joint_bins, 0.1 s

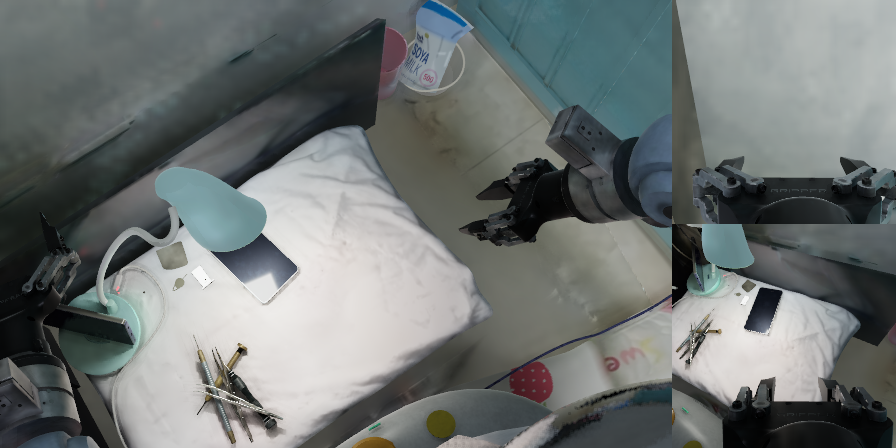R joints -104 23 38 127 60 -41 3, 300 -255 361, 38 32 -87, 48 -87 -11, 47. L joints 73 -80 -31 -115 -8 25 5, 535 208 462, 95 -14 -29, -15 -99 -2, 104. Camera 127 49 1284, 26 -17 -95, -54 -84 0

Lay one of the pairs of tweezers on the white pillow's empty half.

187 129 68 125 148 128 154 58 128 128 128 128 128 128 128 255
